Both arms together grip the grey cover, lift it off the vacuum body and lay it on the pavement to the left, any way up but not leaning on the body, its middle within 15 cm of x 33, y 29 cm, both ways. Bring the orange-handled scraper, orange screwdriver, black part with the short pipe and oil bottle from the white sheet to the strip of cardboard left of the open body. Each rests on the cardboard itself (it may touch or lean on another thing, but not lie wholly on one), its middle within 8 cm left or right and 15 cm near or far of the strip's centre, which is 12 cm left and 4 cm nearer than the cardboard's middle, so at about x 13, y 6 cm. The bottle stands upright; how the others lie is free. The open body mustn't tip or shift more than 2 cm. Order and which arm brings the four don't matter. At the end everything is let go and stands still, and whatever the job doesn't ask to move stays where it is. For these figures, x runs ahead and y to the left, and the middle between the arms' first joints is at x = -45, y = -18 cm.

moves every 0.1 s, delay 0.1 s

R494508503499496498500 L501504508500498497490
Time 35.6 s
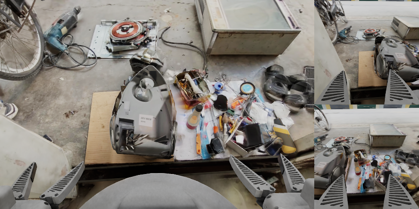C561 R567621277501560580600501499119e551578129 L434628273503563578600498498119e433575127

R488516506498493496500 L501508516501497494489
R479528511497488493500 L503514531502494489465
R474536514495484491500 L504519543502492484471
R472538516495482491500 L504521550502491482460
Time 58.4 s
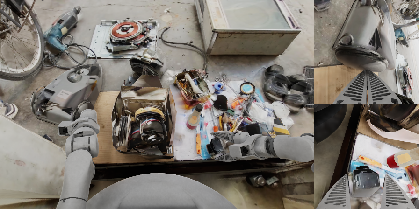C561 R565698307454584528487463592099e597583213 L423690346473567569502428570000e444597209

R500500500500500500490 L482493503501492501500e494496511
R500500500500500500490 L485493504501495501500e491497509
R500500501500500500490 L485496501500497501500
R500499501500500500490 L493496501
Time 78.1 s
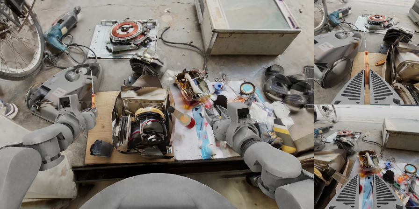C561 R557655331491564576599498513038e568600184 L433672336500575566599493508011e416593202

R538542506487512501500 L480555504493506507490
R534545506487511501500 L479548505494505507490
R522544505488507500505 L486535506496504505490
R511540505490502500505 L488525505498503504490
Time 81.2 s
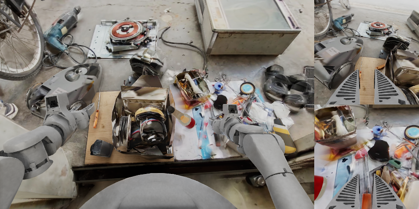C561 R574704342503583556600500496027e559592221 L432657334501570572598486511043e417595194

R500500501500501500484 L511479493503497495500
R501500500500501500485 L509489494501498496500
R501500500500500500485 L506495497
R501500500500500500485 L504500498
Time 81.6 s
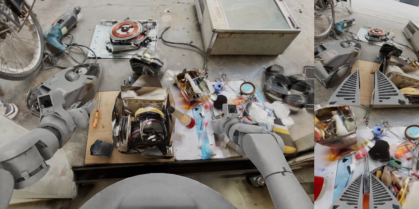C561 R574704342503583556600500496015e559592221 L436648333502567575597480514043e422597190

L502502498
L502501498
L502501498
L502501498
L501501499
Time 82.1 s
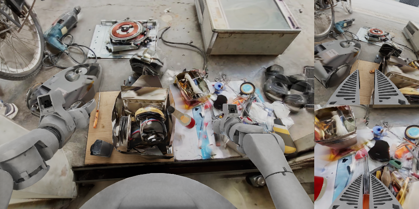C561 R574704342503583556600500496015e559592221 L436648332503567575597480515043e422597190

hold
hold
R500488500
R501476500
R501460498500500501490
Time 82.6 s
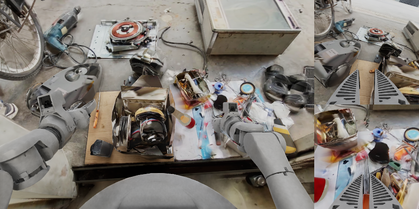C561 R574700343503583556600499496015e560593220 L436648332503567575597479515043e422597190

R499449496501500502490
R494444496505499504490
R489445494507498505490 Le493498499
R487446492508498506490 Le492497499
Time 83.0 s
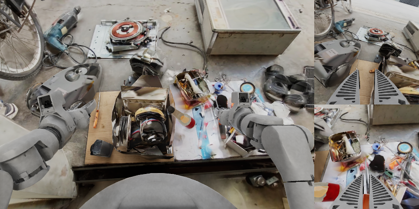C561 R573678343500579561600503496015e563596212 L436648332503567574597479515043e422597190

R484446493509498506490
R475451493508497507490
R465455493508497508490
R454466493504497512490
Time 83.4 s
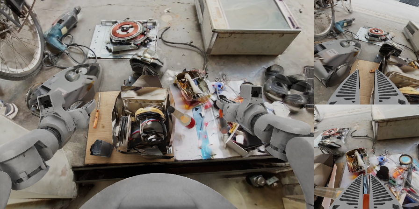C561 R565655342491570571599512500015e563598203 L436648332503567574597480515043e420596190

R446477492499497515490
R441486494497497516490
R438489497498497515490 Le493497499
R438492497498497514490 L511500496500501497500e495498496
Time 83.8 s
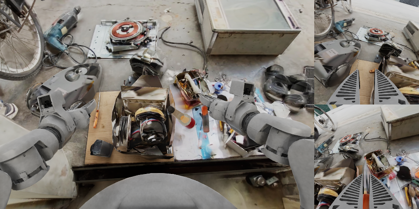C561 R544647340475567570595532504015e556598203 L437648332503567574597479515043e420596189

R437494497497497515490 L518499493500502494500
R434497497496494515490 L537497487500504487500
R434500498496492515490e493496513 L551496483500506482500
R435501500496492514490e497495515 L557497479499507480505
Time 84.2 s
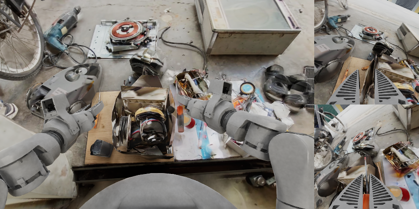C561 R519646339458563565586551507015e547597206 L447648329515565574594467511043e420596186

R442504503496493513490 L556497479499506480505
R447503503497493512490 L555497480499506481500
R451501503498493511490 L555497480499506481500
R466499503498496508490 L545498485499505483500
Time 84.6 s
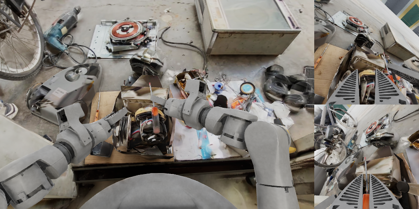C561 R496648339441557557575565512015e545595212 L471646321539559571582442503046e424598181

R478498502499497506490 L537500490499504486500e498499496
R487496501500498503490 L527504500500502492500e498500504
R495497500 L519509507500501497500
R497497499 L513510514
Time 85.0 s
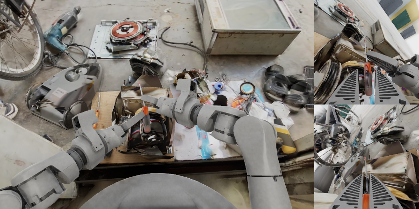C561 R489649340436554554570570513015e545593215 L486648318552552568571430500046e426598180

R497498499e506502499 L511509518
R497499498e507502499 L509507517
L507505514
R498499499 L503501509501500500460
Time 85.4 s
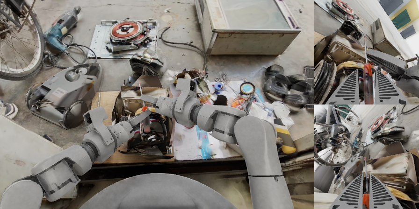C561 R489648340436554554570570513015e546594215 L490652323552552568571429500046e427598185

R497499499 L500499504500500500460
R498499499 L499499502500500500474
R498499499 L499499502500500501478
R498499499 L499499502500500501478
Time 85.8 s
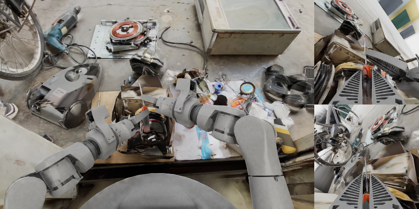C561 R489648340436554554570570513015e546594215 L491652324552552568571429499024e427598186

R498499499 L499499502500499500478
R498499499 L499499502
R498499499 L498499502
R498499499 L498499501
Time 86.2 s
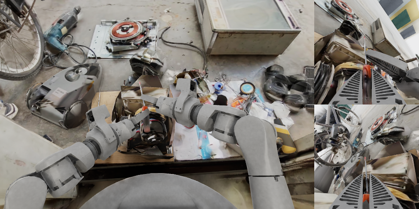C561 R489648340436554554570570513015e546594215 L491652324552552568571429500024e428599186

R498499499 L498499501
R498499499 L498499502
R498499499 L498499502
R498499499 L498499502
R498499499 L498499502
R498499499500500501525 L498499502
R498499499500500501525 L498499502
R499500499500500500520 L498499502
R502502500
R502502500
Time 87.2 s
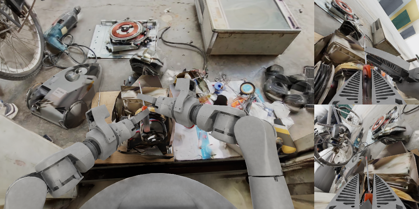C561 R488647340435553554569571514038e546594215 L491652324552552568571429500024e428599186

R501502500
hold
R509495494501500501500
R517488488502500503500
R528485482504499503500 L491499503500499504490
R534485479506497501500 L480498506500498507490
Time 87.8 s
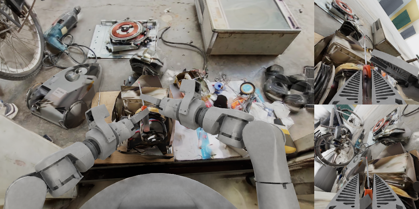C561 R492644337434550555568572516038e549595212 L490652325551552568572430500024e427598187

R529493485508492491507 L462495511501497514490
R520500492510488482507 L446496515500496520490
R517501497511487478507 L439494518500495522490
R520499501511487478505e542492512 L439493520501494522490
